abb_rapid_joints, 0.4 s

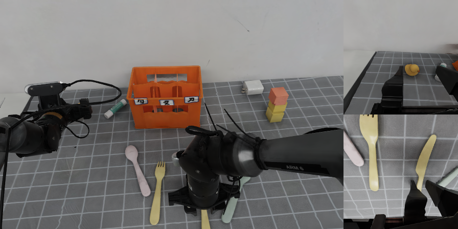R joints 53 116 -71 -3 51 52, 223 -17 13, -1 -3 -100, 5 -100 3, 31. L joints 2 117 -51 -4 -35 0, 500 331 82, 89 6 -45, 7 -100 0, 78. Camera 11 31 568, 67 3 -74, -1 -100 -4
T_ROB_R: MoveAbsJ [53.3,115.9,-71.2,-3.3,50.8,52.0], vmax, fine, tool0;
T_ROB_R: g_MoveTo 30.5;
T_ROB_L: MoveAbsJ [2.4,116.9,-50.6,-4.3,-35.3,0.4], vmax, fine, tool0;
T_ROB_L: g_MoveTo 77.9;

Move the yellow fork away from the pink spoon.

T_ROB_R: MoveAbsJ [53.1,112.2,-72.4,-3.3,55.4,50.9], vmax, fine, tool0;
T_ROB_R: g_MoveTo 31.0;
T_ROB_L: MoveAbsJ [-0.1,114.3,-52.0,-3.8,-31.4,-1.7], vmax, fine, tool0;
